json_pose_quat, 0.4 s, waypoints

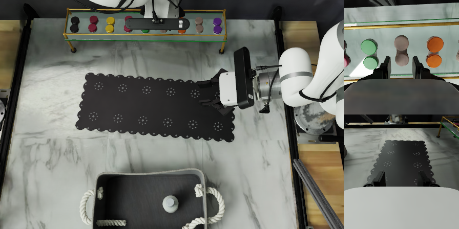R 39 -163 105, 0 94 -34, 100 -1 0, 52. L 282 -41 111, 0 1 -100, -4 -100 -1, 39. Camera -340 -81 978, 34 1 -94, 1 -100 -1
{"right": {"position": [0.039, -0.163, 0.105], "rotation": [0.406, -0.581, -0.577, -0.406], "gripper": 0.052}, "left": {"position": [0.282, -0.041, 0.111], "rotation": [0.003, -1.000, 0.022, 0.002], "gripper": 0.039}}

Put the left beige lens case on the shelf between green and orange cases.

{"right": {"rotation": [0.406, -0.581, -0.577, -0.407], "gripper": 0.053}, "left": {"position": [0.258, 0.008, 0.150], "rotation": [0.001, -1.000, 0.022, 0.001], "gripper": 0.040}}
